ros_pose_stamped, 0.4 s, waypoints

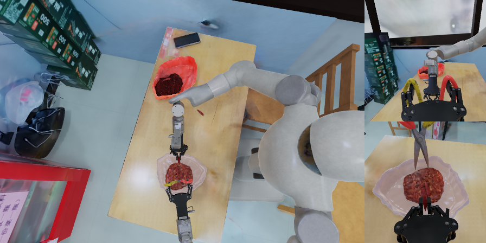R 427 -16 90, -3 85 -53, 100 3 -2, 9. L 419 110 266, 18 -98 10, -98 -18 1, 70. Camera 404 85 1172, 1 -26 -97, -100 -3 0
right_pose: {position: {x: 0.4268, y: -0.0156, z: 0.0904}, orientation: {x: -0.614, y: -0.624, z: -0.330, w: 0.352}}
right_gripper: {position: 0.0086}
left_pose: {position: {x: 0.4194, y: 0.1104, z: 0.2659}, orientation: {x: 0.516, y: -0.428, z: 0.567, w: 0.478}}
left_gripper: {position: 0.0700}

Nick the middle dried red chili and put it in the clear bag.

right_pose: {position: {x: 0.4303, y: 0.0385, z: 0.0860}, orientation: {x: -0.564, y: -0.659, z: -0.323, w: 0.379}}
right_gripper: {position: 0.0066}
left_pose: {position: {x: 0.4195, y: 0.1104, z: 0.2660}, orientation: {x: 0.517, y: -0.428, z: 0.566, w: 0.478}}
left_gripper: {position: 0.0706}
